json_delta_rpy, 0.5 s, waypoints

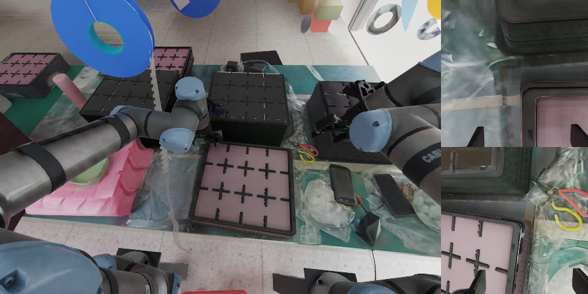R 447 -284 238, 8 36 -93, 7 -93 -35, 88. L 473 130 126, 10 0 -99, -6 -100 0, 87. Camera 66 1 750, 53 9 -84, 9 -99 -4

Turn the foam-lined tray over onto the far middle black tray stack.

{"right": {"position": {"x": 13.6, "y": 47.5, "z": -118.0}, "rotation": {"roll": 19.6, "pitch": 14.3, "yaw": 2.9}}, "left": {"position": {"x": 0.1, "y": -0.3, "z": -1.1}}}
